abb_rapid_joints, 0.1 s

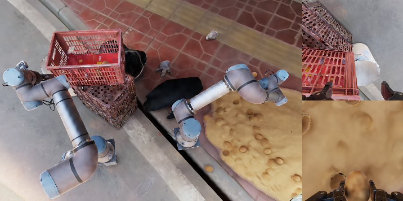R joints 10 -37 74 -127 -90 12, 259 -1020 132, 0 -1 -100, 100 -3 0, 45. L joints 109 -114 105 -110 -99 18, 376 524 641, 52 1 -86, 1 100 1, 88. Camera -346 24 1650, 42 -8 -90, -18 -98 0
T_ROB_R: MoveAbsJ [9.7,-37.5,73.9,-126.8,-89.8,12.1], vmax, fine, tool0;
T_ROB_R: g_MoveTo 45.3;
T_ROB_L: MoveAbsJ [109.1,-114.3,105.3,-110.4,-99.0,18.0], vmax, fine, tool0;
T_ROB_L: g_MoveTo 87.6;

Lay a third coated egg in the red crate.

T_ROB_R: MoveAbsJ [19.0,-40.9,72.3,-124.0,-90.1,9.0], vmax, fine, tool0;
T_ROB_R: g_MoveTo 5.5;
